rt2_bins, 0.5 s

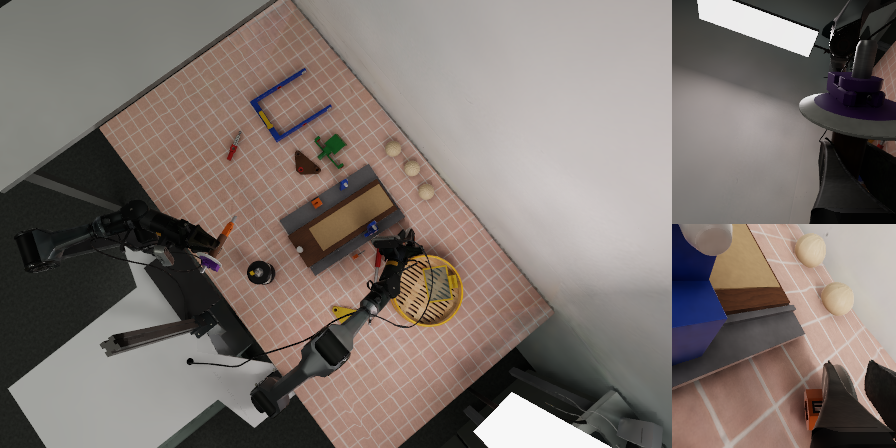R 622 -190 52, 79 37 -49, 61 -52 59, 25. L 167 89 322, 48 -87 10, -23 -24 -94, 20. Camera 341 -178 1400, 9 11 -99, 78 -63 0

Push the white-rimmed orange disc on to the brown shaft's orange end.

0 128 128 128 128 128 128 202 128 128 128 128 128 128 255
